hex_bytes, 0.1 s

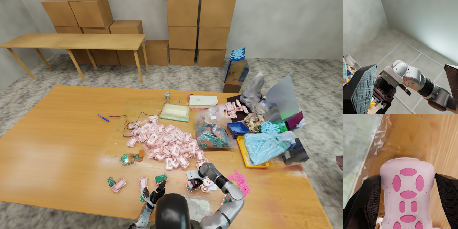R 90 964 335, -49 86 -15, -25 3 97, 51. L -74 858 284, 58 -59 56, 4 -66 -75, 65. Camera 1036, -2 72 69, 100 3 0

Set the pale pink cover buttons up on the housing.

7EF7FD80D8007E47EBDFC800800800800800800321
